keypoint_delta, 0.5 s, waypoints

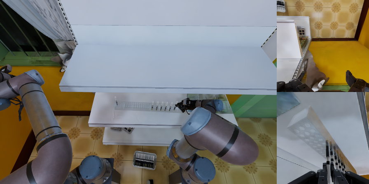R 285 981 559, -63 66 40, -55 -2 -84, 10. L -641 664 512, 0 88 48, -100 -2 3, 88. Camera 1656, -2 82 57, 100 2 0

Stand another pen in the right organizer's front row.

R501522498506501509493500490 L500500500
